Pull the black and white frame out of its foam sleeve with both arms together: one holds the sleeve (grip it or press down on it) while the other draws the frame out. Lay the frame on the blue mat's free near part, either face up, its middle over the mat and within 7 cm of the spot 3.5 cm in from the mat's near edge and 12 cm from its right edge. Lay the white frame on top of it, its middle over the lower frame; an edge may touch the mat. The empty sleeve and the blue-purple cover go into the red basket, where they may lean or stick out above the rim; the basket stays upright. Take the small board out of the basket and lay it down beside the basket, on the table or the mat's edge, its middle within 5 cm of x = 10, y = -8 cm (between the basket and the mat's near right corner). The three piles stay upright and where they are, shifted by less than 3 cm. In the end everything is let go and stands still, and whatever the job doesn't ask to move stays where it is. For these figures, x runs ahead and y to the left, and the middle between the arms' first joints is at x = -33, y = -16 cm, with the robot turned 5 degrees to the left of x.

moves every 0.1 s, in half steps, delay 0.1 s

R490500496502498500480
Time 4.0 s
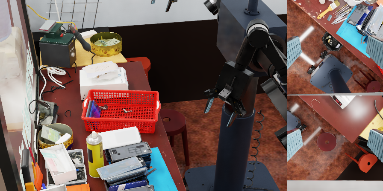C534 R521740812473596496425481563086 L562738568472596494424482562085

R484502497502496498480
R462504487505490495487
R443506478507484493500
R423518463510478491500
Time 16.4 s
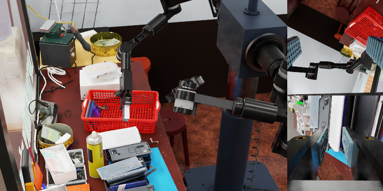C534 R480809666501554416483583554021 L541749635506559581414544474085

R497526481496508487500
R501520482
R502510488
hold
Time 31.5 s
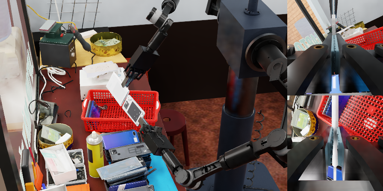C534 R478782696447585502578547541005 L498793645457492590578548541000

R499508518498484500495 L537516449484506522500
R507516519496472499495 L541520450479508531500
R513524516494462501495 L544522455474512536500
R515530521492458501495 L546524455471512538500
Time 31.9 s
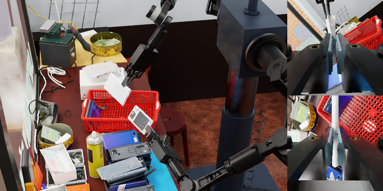C534 R480785700448585489567549555005 L508798634464498593567570527005

R517532521490454500495 L546526455471512538500
R518532523490452500495 L545526453474512536500
R518532523490454500495 L545524453474512536496
R519532521490456500495 L545524453471512538496
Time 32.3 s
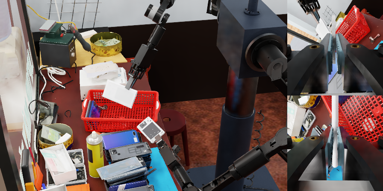C534 R483791703454583468545553572005 L517803625471507595547588508005

R519532521490456500495 L545524453471512538496
R515526521492466499495 L542522456474510534496
R511522516494474499495 L539520460477510531496
R509514510496480499495 L532518467482508525496
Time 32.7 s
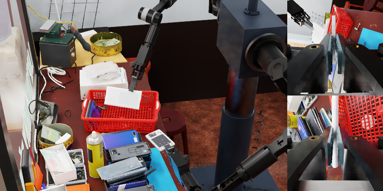C534 R487797706467580449519558579005 L527808615476520595518597484005

R505510507496490499495 L525514474484506520496
R502504502 L515508482490504512496
L510506488495502507496
L505502495
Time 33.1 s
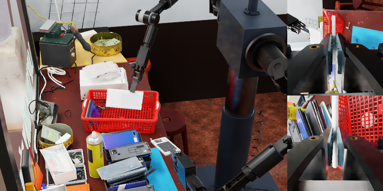C534 R488798707470579447515559579005 L530810611476525594506597476005

hold
hold
hold
R500512502 L498508500498502498496
R500522502498498500495 L496516499496504497496
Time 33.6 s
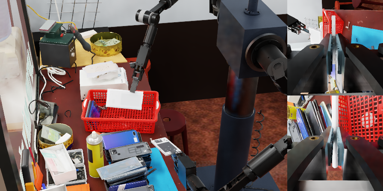C534 R488799707470579446515559579005 L531811610477526594507597475005

R499550504496496499495 L491530503494508497496
R499572506494494501495 L487542504493512495496
R501590508492494501495 L483554507491516492496
R500598510490494500495 L481560507491516492496
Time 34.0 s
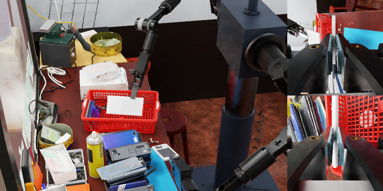C534 R488812708471576442510563577005 L528820610485532594508595469005

R500584510492496499495 L485550508495512495496
R503568507 L489542506496506497496
R502546502 L491530503
R502532500 L495520503
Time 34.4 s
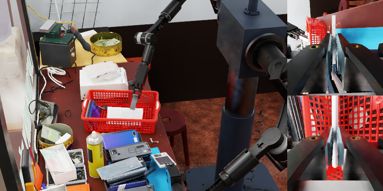C534 R488825709473574438509566575005 L526828611491535593509593466005

R502516500 L498510502
R502506500
hold
hold
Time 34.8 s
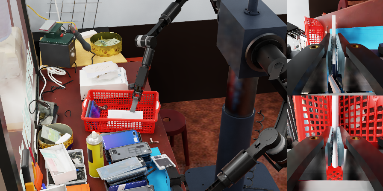C534 R488828709473574438509566575005 L525830611491535593509593465005

hold
R499508504502498500521 L500510498498502502514
R501518506506498499521 L502518498494502501513
R502532513513500498518 L502528500489502502512
R504540515516500499505 L500536498487502504500
R503536519516500499500 L499536492487502504500
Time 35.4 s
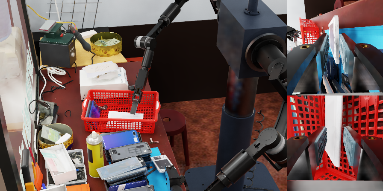C534 R488834712474579444510559580024 L525836612492541591506591459016

R502530523516500499500 L500532488487502504500
R502484523508500499500 L502506478491500503500
R501440516 L501480470496498501500
R498406510 L497440481492494501500
